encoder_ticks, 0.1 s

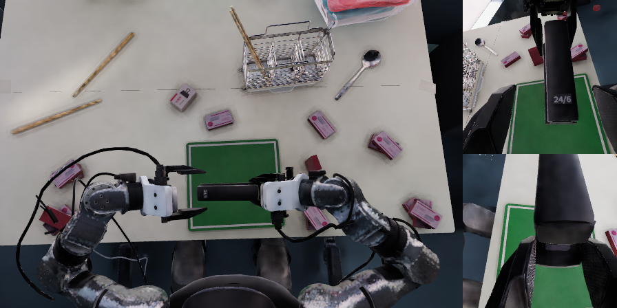R joints -44 -72 15 -39 54 47 53, 217 -46 192, 10 79 -60, 98 2 19, 33. L joints -33 66 6 -35 -54 44 -62, 211 56 239, 10 -93 -36, -97 -1 -24, 64. Camera 149 7 863, 21 -1 -98, -1 -100 1
1550,1231,2217,1604,2666,2581,2651,33,1677,2798,2121,1645,1429,2552,1339,64

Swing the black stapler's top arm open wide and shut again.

1571,1255,2278,1628,2600,2549,2668,17,1534,2785,2028,1656,1350,2680,1424,66
